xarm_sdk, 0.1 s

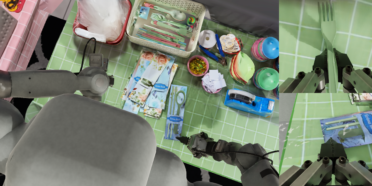R 174 -167 9, 0 74 -67, 100 0 0, 0. L 280 163 13, 17 4 -99, 29 -96 1, 9. Camera 65 -57 1495, 15 5 -99, 34 -94 0
right.set_servo_cartesian([173.8, -166.7, 9.0, 179.6, -48.0, 90.3])
right.set_gripper_position(0)
left.set_servo_cartesian([280.2, 162.6, 13.0, 179.5, -9.8, 16.8])
left.set_gripper_position(76)

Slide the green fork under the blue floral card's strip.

right.set_servo_cartesian([173.5, -166.9, 8.9, 179.6, -48.0, 90.2])
left.set_servo_cartesian([283.1, 154.4, 34.5, 179.5, -10.0, 16.8])
left.set_gripper_position(0)
